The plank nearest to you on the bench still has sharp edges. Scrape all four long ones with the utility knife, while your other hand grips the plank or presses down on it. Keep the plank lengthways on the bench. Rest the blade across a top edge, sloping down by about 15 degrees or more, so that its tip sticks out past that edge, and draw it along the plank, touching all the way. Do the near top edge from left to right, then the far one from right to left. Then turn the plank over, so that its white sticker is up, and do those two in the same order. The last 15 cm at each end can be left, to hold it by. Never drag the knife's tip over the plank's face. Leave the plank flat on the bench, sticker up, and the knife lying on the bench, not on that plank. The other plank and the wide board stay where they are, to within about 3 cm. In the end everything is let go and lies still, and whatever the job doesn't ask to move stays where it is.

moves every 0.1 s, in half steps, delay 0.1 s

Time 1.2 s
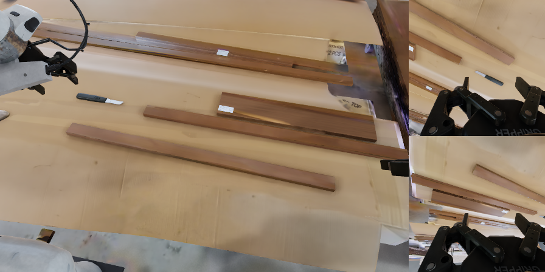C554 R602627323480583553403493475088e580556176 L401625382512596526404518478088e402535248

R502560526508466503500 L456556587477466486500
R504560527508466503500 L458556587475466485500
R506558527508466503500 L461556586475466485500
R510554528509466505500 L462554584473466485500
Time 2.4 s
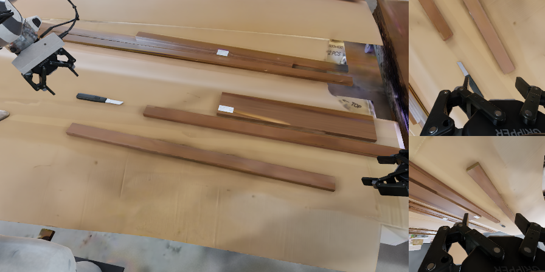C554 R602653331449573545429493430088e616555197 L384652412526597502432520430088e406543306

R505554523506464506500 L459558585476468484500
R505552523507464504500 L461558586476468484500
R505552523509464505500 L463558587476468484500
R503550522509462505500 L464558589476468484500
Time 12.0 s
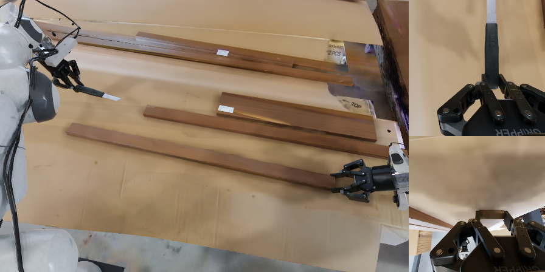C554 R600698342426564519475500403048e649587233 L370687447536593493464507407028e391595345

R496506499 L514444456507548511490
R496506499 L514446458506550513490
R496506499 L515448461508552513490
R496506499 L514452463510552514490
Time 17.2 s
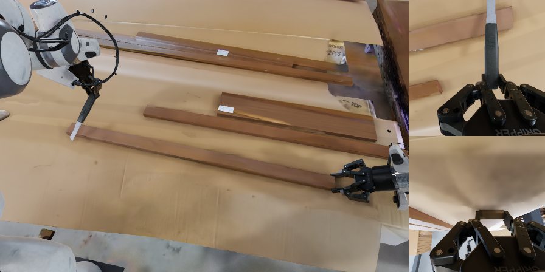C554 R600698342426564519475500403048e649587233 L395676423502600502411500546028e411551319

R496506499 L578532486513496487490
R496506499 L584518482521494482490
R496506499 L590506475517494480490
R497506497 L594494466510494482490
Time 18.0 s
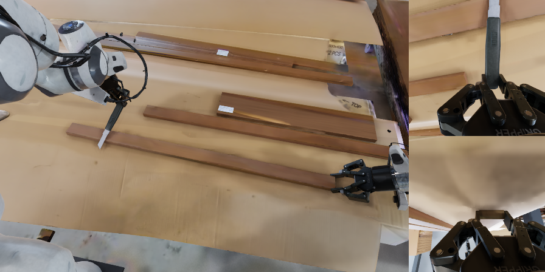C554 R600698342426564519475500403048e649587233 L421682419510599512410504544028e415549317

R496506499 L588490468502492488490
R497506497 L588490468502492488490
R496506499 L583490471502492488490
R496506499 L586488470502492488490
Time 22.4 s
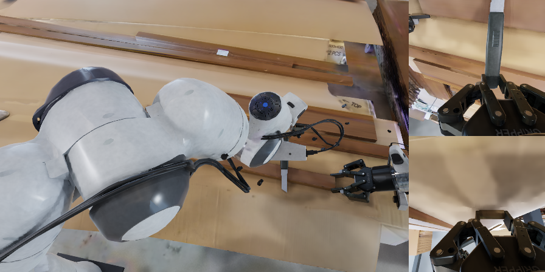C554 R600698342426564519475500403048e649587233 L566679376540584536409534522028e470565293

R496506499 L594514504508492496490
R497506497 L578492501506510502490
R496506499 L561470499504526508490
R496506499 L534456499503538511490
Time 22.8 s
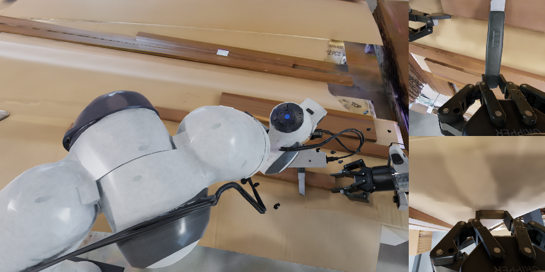C554 R600698342426564519475500403048e649587233 L578679373542582539409535523028e476570289

R496506499 L514450496501548515490
R497506497 L496456488501552515490
R497506497 L486460479501554515490
R497506497 L482470471503556516490
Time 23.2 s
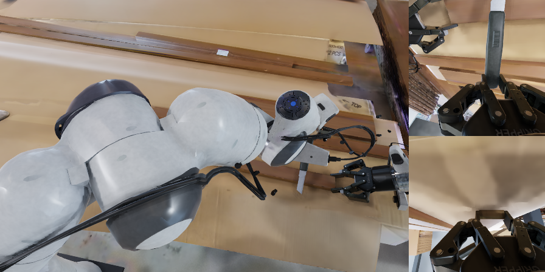C554 R600698342426564519475500403048e649587233 L582673371546583532415530543028e473568293

R497506497 L478482463505556516490
R496506499 L478488459505556516490
R497506497 L478492457506556515490
R497506497 L478492459506556515490
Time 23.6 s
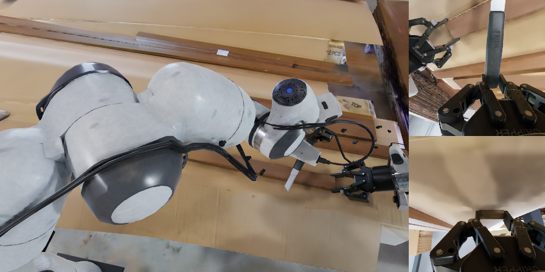C554 R600698342426564519475500403048e649587233 L583670367548585522428524566028e467564298

R497506497 L477492461508556515490
R497506497 L477494463508556513490
R497506497 L477494463508554513490
R497506497 L479494461508554513490
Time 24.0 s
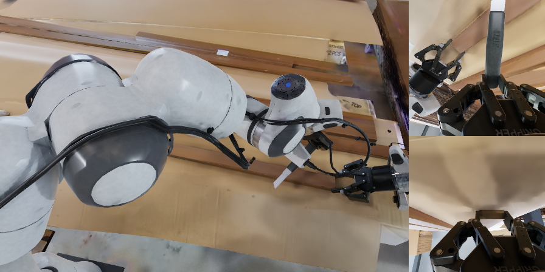C554 R600698342426564519475500403048e649587233 L583669360549586513448516584028e463562302

R497506497 L479494461508554513490
R497506497 L480494464506552513490
R497506497 L478496470506548513490
R497506497 L478496476505540510490
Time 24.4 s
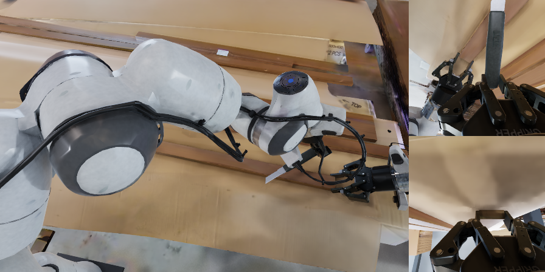C554 R600698342426564519475500403048e649587233 L582669354547588506470510595028e461561304

R496506499 L481496487504528508490
R497506497 L482496490502526507490
R497506497 L483496488502526507490
R497506497 L482496485502530507490
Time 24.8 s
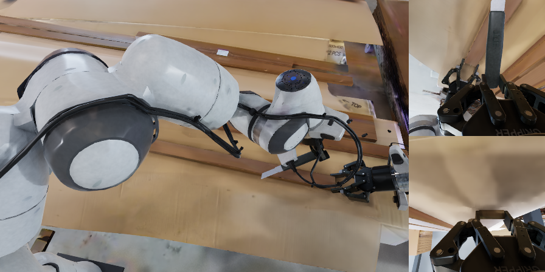C554 R600698342426564519475500403048e649587233 L582669351545589502484506598028e459560305

R497506497 L484494486502530507490
R497506497 L484494492502522507490
R497506497 L485494499500514506490
R497506497 L486494504499508504490
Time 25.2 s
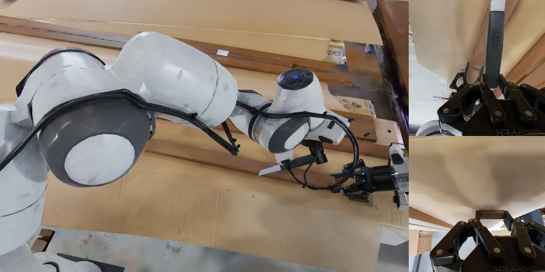C554 R600698342426564519475500403048e649587233 L582669349543590499495504600028e458560306

R496506499 L488496504499506504490
R497506497 L487496506497506503490
R497506497 L487496506497504503490
R497506497 L489494507
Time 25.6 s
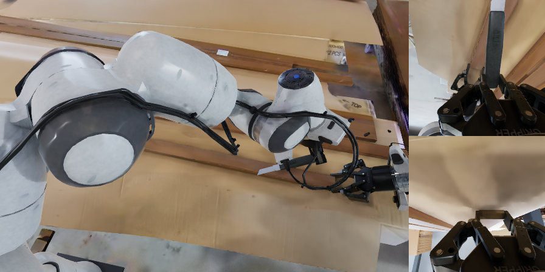C554 R600698342426564519475500403048e649587233 L581669348543590498497504600028e458560306

R497506497 L496494505
R497506497 L500496500
R497506497 L505498497
R497506497 L505500497
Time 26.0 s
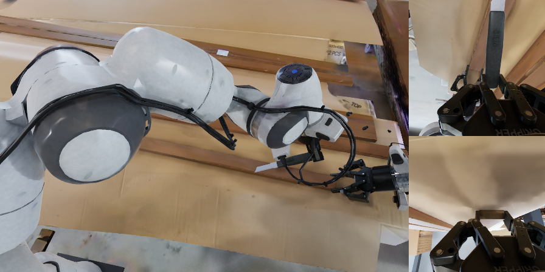C554 R600698342426564519475500403048e649587233 L579668349542591497498504600028e457559306

R497506497 L504502499
R497506497 L504502499
R497506497
R496506499
R497506497
R497506497
R496506499
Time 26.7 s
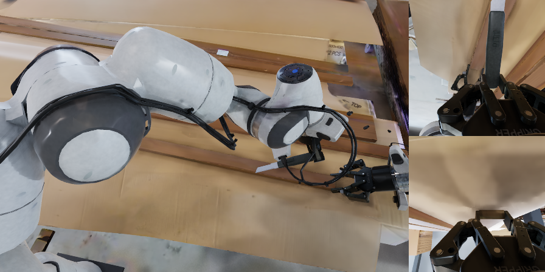C554 R600698342426564519475500403048e649587233 L580668349542591497497505600028e457559306

R497506497 L502504488504516499490
R497506497 L502504475509532499490
R497506497 L503506465511544497490
R497506497 L500508462511550497490
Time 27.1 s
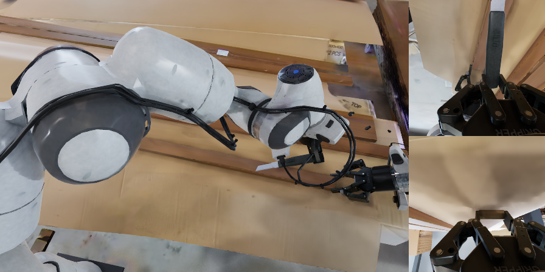C554 R600698342426564519475500403048e649587233 L580667347542591495507502600028e457559306

R497506497 L496512463511550497490
R497506497 L493514464513552498490
R497506497 L493516464514552496490
R497506497 L491516463516552497490
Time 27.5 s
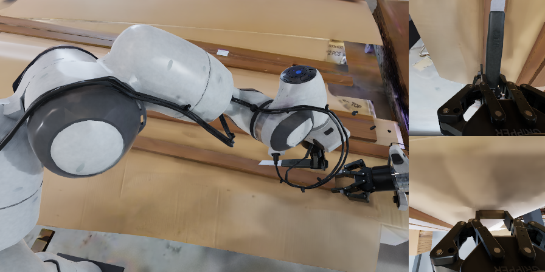C554 R600698342426564519475500403048e649587233 L581667341542590488533497595028e456559308

R497506497 L491516463516552497490
R497506497 L491518463516552497490
R497506497 L491518463516552497490
R497506497 L491518463516552497490
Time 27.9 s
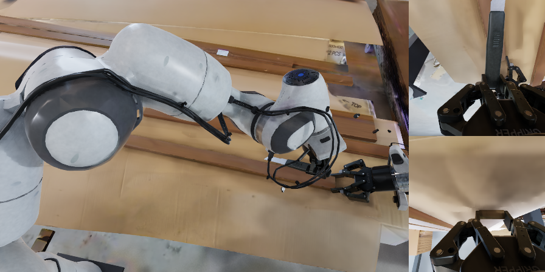C554 R600698342426564519475500403048e649587233 L582667334540590483556490582028e455560310

R497506497 L494518462516552497490
R497506497 L494518462514554496490
R497506497 L496518463515554494490
R497506497 L499518464513554494490
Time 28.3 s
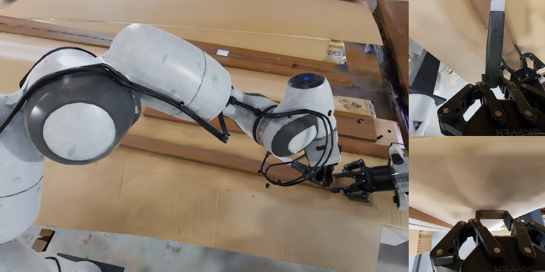C554 R600698342426564520475500403048e649587233 L581668328537590478576484563028e454561312

R497506497 L503520465513552492490
R497506497 L507520466511552491490
R497506497 L509524467510552489490
R497506497 L510526470508552488490
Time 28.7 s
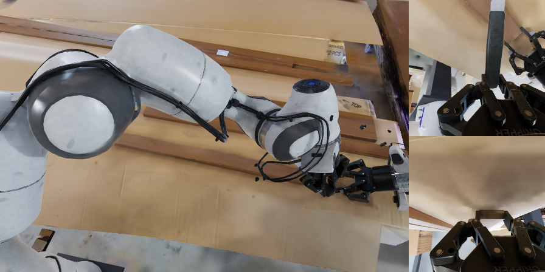C554 R600698342426564520475500403048e649587233 L581670321534590473589478539028e454563314

R497506497 L507534473508552488490
R497506497 L505542478508552488490
R497506497 L496558486506552487490
R497506497 L490570492504552487490
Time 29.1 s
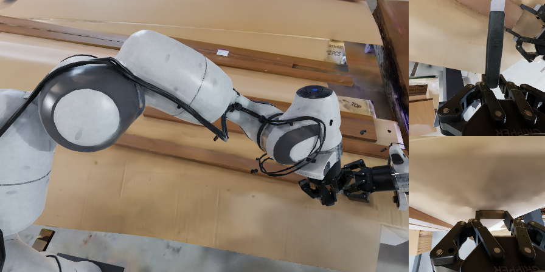C554 R600698342426564520475500403048e649587233 L581674316531589468595472513028e454567318

R497506497 L465564505496538494490
R497506497 L444552515489526501490
R497506497 L427530524481518506490
R497506497 L418514525476514509490
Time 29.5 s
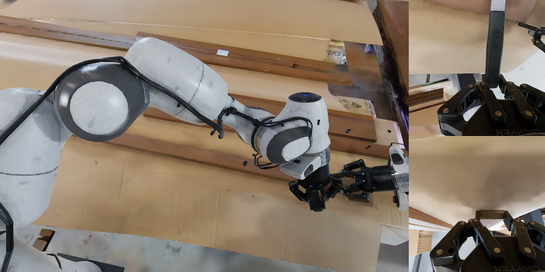C554 R600698342426564520475500403048e649587233 L575682316525588459595470495028e453573324

R497506497 L410506525479510512490
R497506497 L409506520485506512490
R497506497 L416506512490504511490e458482511
R497506497 L412506505492502510490e459472503
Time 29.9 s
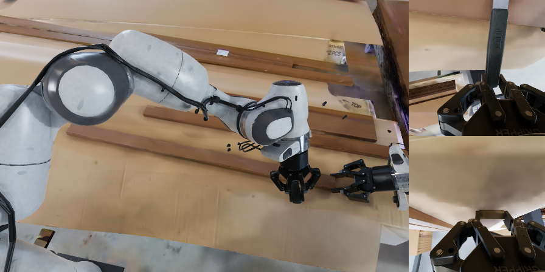C554 R600698342426564520475500403048e649587233 L562683322518585450597475493028e446574330

R497506497 L402504503496502513490
R497506497 L395502505499502515490
R497506497 L383500510501502517490
R497506497 L378496512501502517490
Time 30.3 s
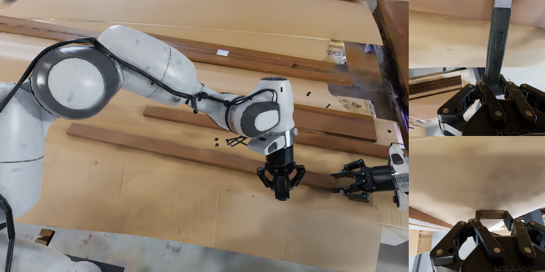C554 R600698342426564520475500403048e649587233 L552684325514583446597479492028e441573331

R497506497 L382496512501504515490
R497506497 L382496512501504515490
R497506497 L382496512501502515490
R497506497 L389496510501502515490
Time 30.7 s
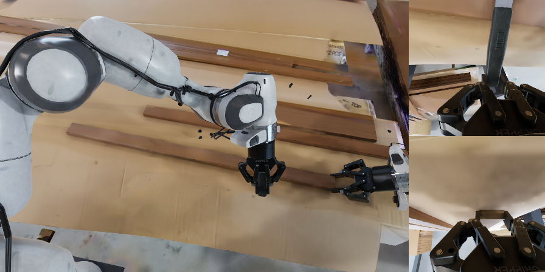C554 R600698342426564520475500403048e649587233 L538684328507583444598485491028e435569331

R497506497 L387496511503502516490
R497506497 L384496512503502518490
R497506497 L387496511503502516490
R497506497 L386498515503502518490
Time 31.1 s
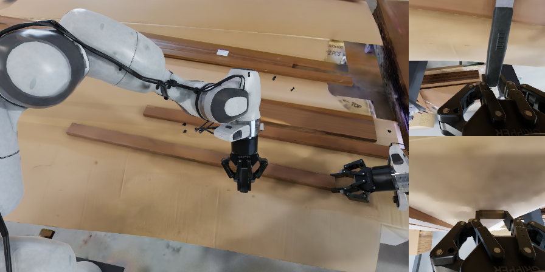C554 R600698342426564520475500403048e649587233 L524684331502581442599491490028e429566331

R497506497 L383500516503502518490
R497506497 L385500517505502516490
R497506497 L382502518505502516490
R497506497 L380502519504504518490
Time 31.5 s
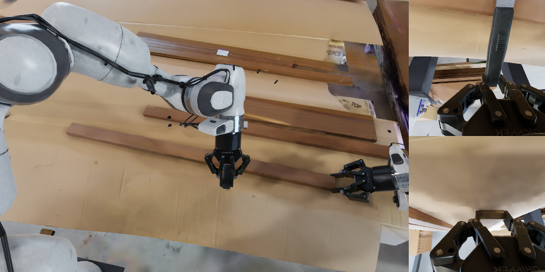C554 R600698342426564520475500403048e649587233 L511683334497580440599496490028e424563330

R497506497 L382502518506504519490
R497506497 L382502520506504519490
R497506497 L379502521506504519490
R497506497 L379502521508506520490
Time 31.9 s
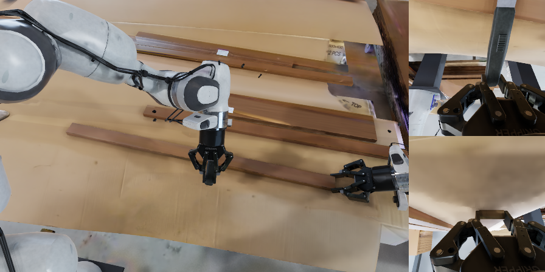C554 R600698342426564520475500403048e649587233 L498683337492578438599501490028e420560328

R497506497 L376502524508506520490
R497506497 L374504525508506521490
R497506497 L378504525508506521490
R497506497 L378504525508508521490
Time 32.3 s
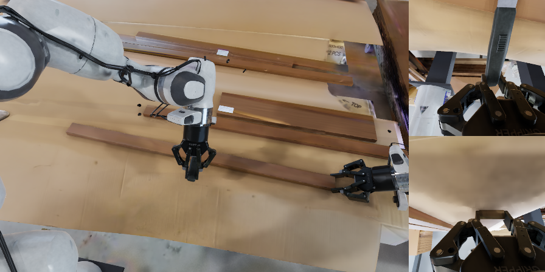C554 R600698342426564520475500403048e649587233 L484683341487576436599507489028e417558327

R497506497 L378502525508508521490
R497506497 L380502524508508520490
R497506497 L379500523508506520490
R497506497 L376500524506506521490
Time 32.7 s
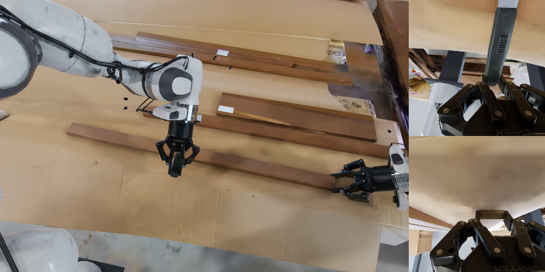C554 R600698342426564520475500403048e649587233 L471683345482574435598514488028e414557326

R497506497 L379500521506506521490
R497506497 L379500523506506521490e491476476
R497506497 L379498523506508521490
R497506497 L383496522506508521490
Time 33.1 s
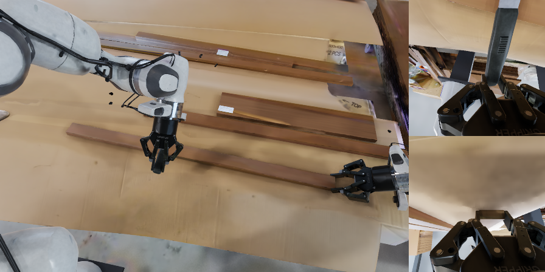C554 R600698342426564520475500403048e649587233 L457683348478572434597520488028e411556326

R497506497 L380496524506508521490
R497506497 L380494525506506521490
R497506497 L384494527506506521490
R497506497 L383494529504506520490
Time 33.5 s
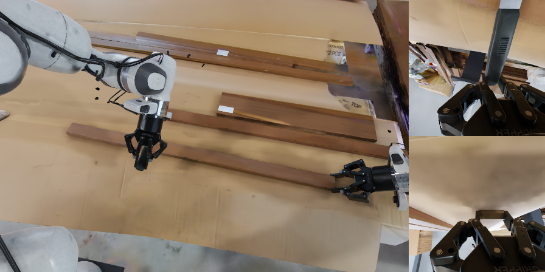C554 R600698342426564520475500403048e649587233 L443683351472569433596526487028e410556325

R497506497 L382494531504506520490
R497506497 L389494531504506520490
R497506497 L388494532504506520490
R497506497 L388494532502506520490
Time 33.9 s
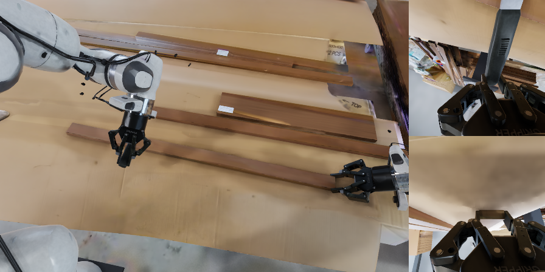C554 R600698342426564520475500403048e649587233 L429683355468566432594532487027e407556325

R497506497 L393496532502506520490
R497506497 L390498533500506519490
R497506497 L390500533500506519490
R497506497 L394504532500506519490
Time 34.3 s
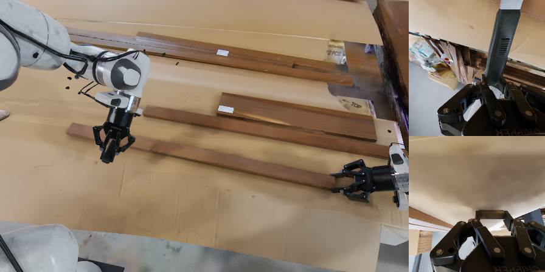C554 R600698342426564520475500403048e649587233 L415681358463563432591538486027e405557325

R497506497 L396506533500506519490e467524518
R497506497 L403510533498506518490e465528522
R497506497 L412512530499504516490
R497506497 L425514528499504515490
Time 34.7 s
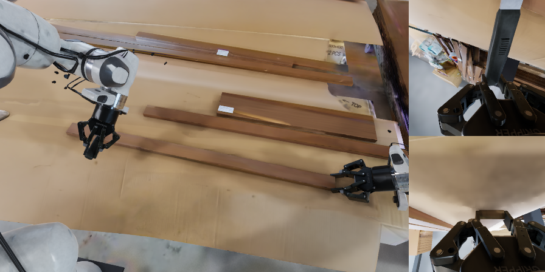C554 R600698342426564520475500403048e649587233 L402680361459559431588544485027e402558326

R497506497 L446514524501504511490
R497506497 L448486523501506509490
R497506497 L446460522502506507490
R497506497 L451462520502508507490
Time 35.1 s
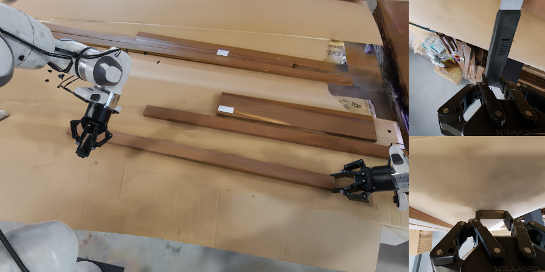C554 R600698342426564520475500403048e649587233 L396680363458557429588546486027e399560328

R497506497 L459472516504508508490
R497506497 L467482510506508508490
R497506497 L473490506505508510490
R497506497 L475492504503508509490e492494493
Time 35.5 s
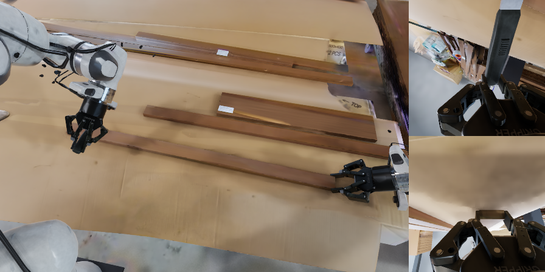C554 R600698342426564520475500403048e649587233 L393677365459557429588545486027e398559327

R497506497 L475492504503508509490
R497506497 L482494503504506508490
R497506497 L487498500504502506490
R497506497 L493500496
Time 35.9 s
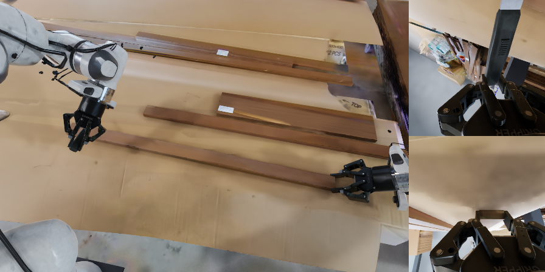C554 R600698342426564520475500403048e649587233 L391676366455557431586548483027e398559327

R497506497 L498500493
R497506497 L500500494
R497506497
R497506497
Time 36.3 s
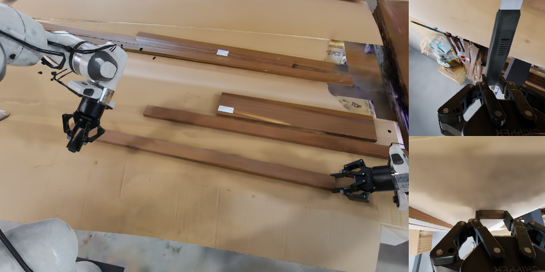C554 R600698342426564520475500403048e649587233 L390676365454556431585549484027e397559327

R497506497
R497506497
R497506497 L501504503
R497506497 L501504503
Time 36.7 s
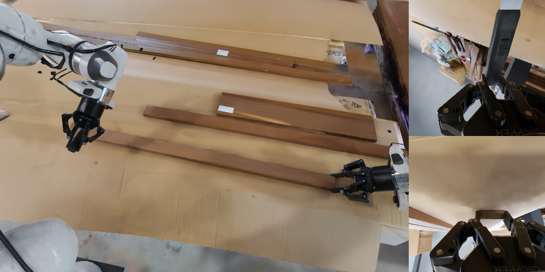C554 R600698342426564520475500403048e649587233 L390675365454556431585550484028e398558326

R497506497 L501504503
R497506497
R497506497
R497506497 L512484521506488496490
R497506497 L525464540511476493490
R497506497 L529458545513472494490
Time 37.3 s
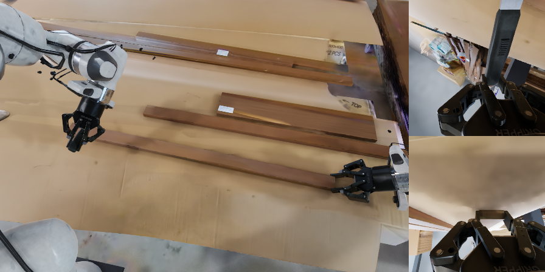C554 R600698342426564520475500403048e649587233 L390675366455558432585550486028e397558326

R497506497 L541458560516462490490
R497506497 L551462568516454489490
R494484498502500513490 L560474575517448487490
R492460499506500527490 L560482579517446487490
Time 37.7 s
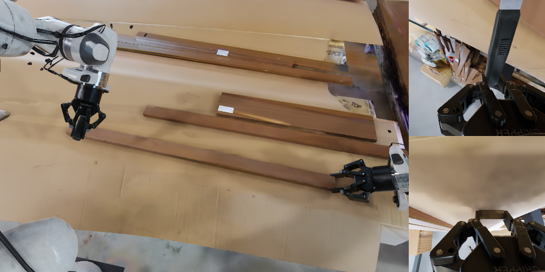C554 R600698342426564520475500403048e649587232 L394670375468566433588548505028e397557325

R490438499510500541490 L561496583518444485490
R489414503514500553490 L561508588518444485490
R492396512518498559490 L564522593518444483490
R493388521524498561490 L563530595518444483490
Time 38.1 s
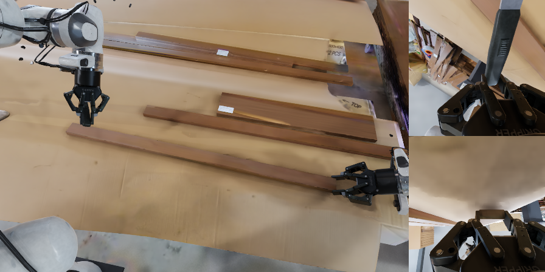C554 R599694339419556520474496404049e650590228 L401667385487576436585542532028e395558325

R496386526526500561490 L563534595516444482490
R495384528526500561490 L563536595516444482490
R495382528525500563490 L563536597519446481490
R496378526525500563490 L563536597519446481490
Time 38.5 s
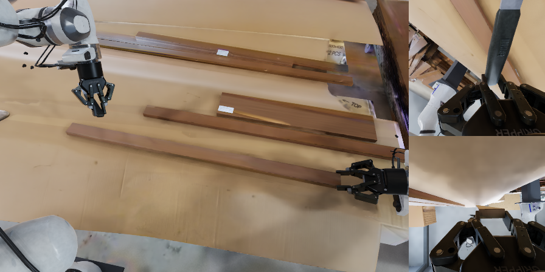C554 R598684339409536523474496403048e651599221 L408670397507584446575532558028e393561327

R496400524480510561490 L561538594519446481490
R497420520434516558490 L561540594518446483490
R498440518395520556490e501468534 L560546592516446482490
R503454518378518550490 L561554588516448482490
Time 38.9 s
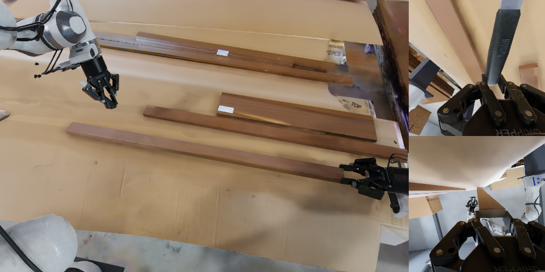C554 R597675340405516525471473408049e652605219 L415674411523589461559519578028e391563328

R505464516408510535490 L549546563509460484490
R506470513412506530490 L545554555509464484490
R506472508406508530490 L544560557511462485490
R506474506413506528490 L542558552509466484490
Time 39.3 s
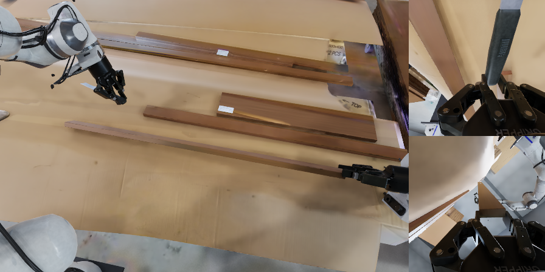C554 R596674341404513526473430434049e652600223 L421680421533591476543508590028e390565330

R500500500500500500490 L500500500500500500490
R500500500500500500490 L500500500500500500490
R501496503 L498490499
R501496503 L500494500
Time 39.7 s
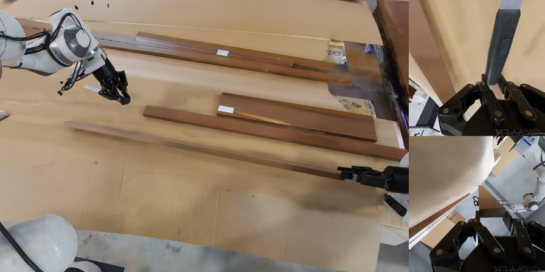C554 R596675340404515524473429436048e651599224 L422683424535592481538504593028e389566330

R501496503
R501496503 L501504496
R501496503 L501504496
R501496503 L501504496
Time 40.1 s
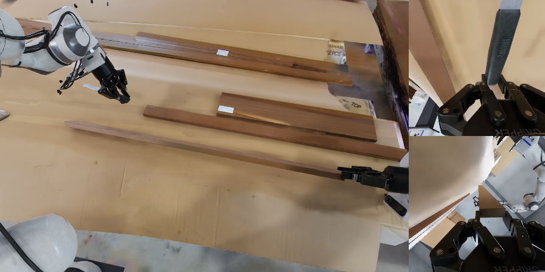C554 R596675340404515524473428436048e651599224 L422683424535592482538504593028e389566330

R501496503 L501504498
R501496503
R501496503
R501496503
R501496503
R501496503
R501496503 L504500501
